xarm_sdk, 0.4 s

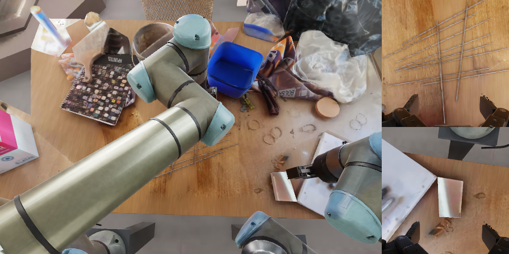R 266 -335 167, 0 0 -100, -12 99 0, 88. L 489 14 188, -1 -1 -100, 11 99 -1, 88. Camera 172 9 794, 36 1 -93, 3 -100 -1
right.set_servo_cartesian([265.8, -334.9, 166.8, 179.9, 0.2, -173.0])
right.set_gripper_position(850)
left.set_servo_cartesian([489.2, 13.8, 188.4, -179.6, -0.3, 173.8])
left.set_gripper_position(849)

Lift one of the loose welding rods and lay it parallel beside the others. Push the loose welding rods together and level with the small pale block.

right.set_servo_cartesian([254.3, -332.0, 111.5, 179.8, 0.1, -173.0])
left.set_servo_cartesian([508.6, 31.9, 106.1, -179.7, -0.2, 170.9])
left.set_gripper_position(390)
